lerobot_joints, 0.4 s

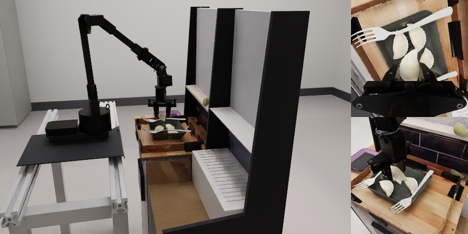R joints 6 -3 43 -1 49 117, 231 23 79, 3 -2 -100, 94 -35 3, 31. Camera 45 -1062 451, 20 92 -33, 98 -21 0
{"j1.pos": 5.9, "j2.pos": -3.4, "j3.pos": 42.6, "j4.pos": -1.2, "j5.pos": 49.1, "j6.pos": 116.9, "grip.pos": 55}

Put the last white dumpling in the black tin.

{"j1.pos": 3.0, "j2.pos": -1.2, "j3.pos": 45.7, "j4.pos": -1.1, "j5.pos": 44.9, "j6.pos": 115.6, "grip.pos": 16}
